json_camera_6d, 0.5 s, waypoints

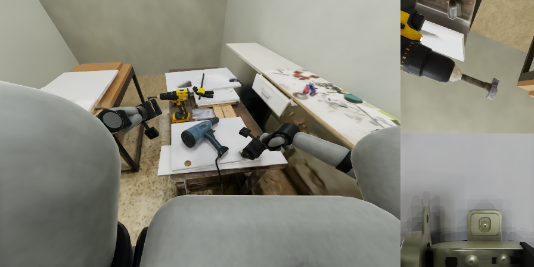R 243 96 670, -29 42 86, 70 -52 49, 63. L -233 -101 589, 1 -26 97, -91 40 11, 90. Base. Camera 604, 1 -68 -73
{"right": {"position": [0.243, 0.096, 0.670], "rotation": [-0.652, -0.745, 0.143, 0.700, -0.519, 0.491], "gripper": 0.063}, "left": {"position": [-0.233, -0.101, 0.589], "rotation": [0.411, 0.881, 0.234, -0.912, 0.395, 0.113], "gripper": 0.090}, "base": [0.000, 0.000, 0.000]}

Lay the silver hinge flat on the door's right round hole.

{"right": {"position": [0.243, 0.096, 0.670], "rotation": [-0.652, -0.745, 0.141, 0.699, -0.518, 0.493], "gripper": 0.088}, "left": {"position": [-0.233, -0.101, 0.590], "rotation": [0.411, 0.881, 0.234, -0.912, 0.395, 0.113], "gripper": 0.090}, "base": [0.000, 0.000, 0.000]}
